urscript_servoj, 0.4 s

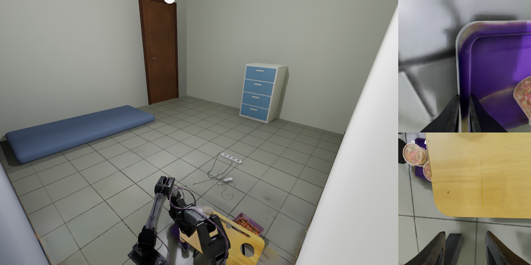R joints 64 107 76 -44 8 69, 198 116 89, 24 17 -96, -9 -98 -19, 40. L joints 23 155 90 -33 8 39, 356 360 -185, -9 -19 -98, -25 -95 20, 10. Camera -334 -338 1061, 73 52 -44, 58 -82 0
servoj([1.1124, 1.8590, 1.3210, -0.7745, 0.1427, 1.2073]) # right
rq_move(143) # right
servoj([0.4098, 2.7116, 1.5658, -0.5841, 0.1395, 0.6858]) # left
rq_move(227) # left

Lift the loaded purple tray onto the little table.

servoj([0.4923, 2.6631, 1.4704, -0.5385, 0.1207, 0.7543]) # left
rq_move(242) # left
